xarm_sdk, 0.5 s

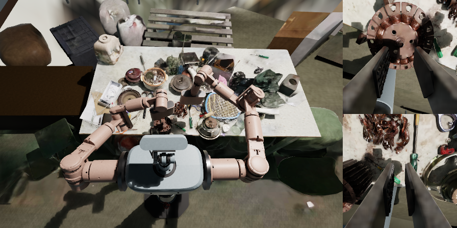R 478 -159 164, 0 9 -100, 3 -100 -9, 13. L 377 17 177, 1 0 -100, 37 -93 0, 30. Camera -154 -8 1279, 46 -3 -89, -2 -100 2
right.set_servo_cartesian([477.9, -158.9, 163.8, -174.9, -0.1, 1.9])
right.set_gripper_position(131)
left.set_servo_cartesian([376.8, 17.2, 176.6, 179.7, -0.3, 21.8])
left.set_gripper_position(311)

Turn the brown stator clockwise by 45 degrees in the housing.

right.set_gripper_position(120)
left.set_servo_cartesian([379.8, 20.9, 150.5, 179.5, -0.4, 22.0])
left.set_gripper_position(308)
